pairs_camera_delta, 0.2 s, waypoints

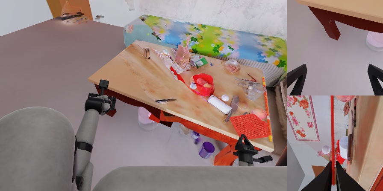R 516 214 737, 29 -77 57, 3 60 80, 6. L -219 29 780, -12 -4 99, 98 17 13, 89. Base. Camera 715, 1 -70 -72

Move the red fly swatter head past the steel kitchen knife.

R: position x=-23 y=-9 z=+6 rotation rx=+0.3 ry=-1.1 rz=-1.0 grip=-6 | L: position x=+0 y=+0 z=+0 rotation rx=+0.1 ry=+0.0 rz=+0.0 grip=-1
